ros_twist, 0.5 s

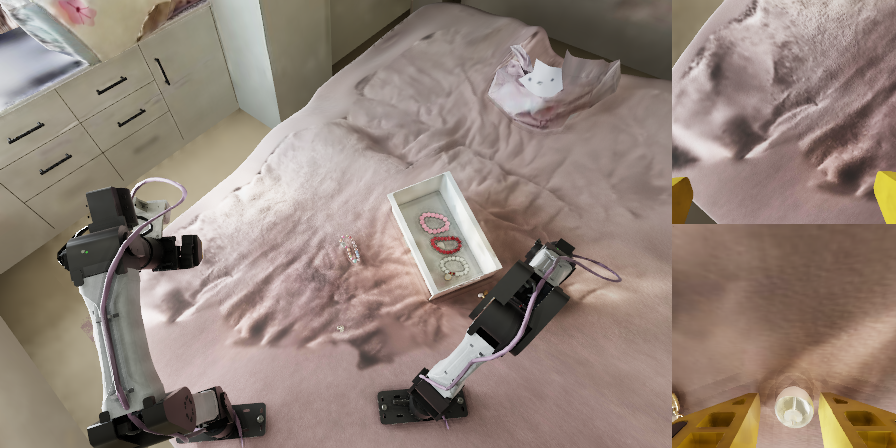R 210 -499 23, -1 1 -100, -73 -68 0, 31. L 280 281 306, 48 1 -88, 1 -100 -1, 94. Camera -117 -39 979, 54 -3 -84, -8 -100 -2

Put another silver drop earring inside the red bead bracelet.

right_twist: {linear: {x: -0.001, y: -0.001, z: 0.000}, angular: {x: 0.01, y: 0.02, z: 0.00}}
right_gripper: {position: 0.026}
left_twist: {linear: {x: 0.000, y: 0.000, z: 0.000}, angular: {x: 0.00, y: 0.00, z: 0.00}}
left_gripper: {position: 0.094}
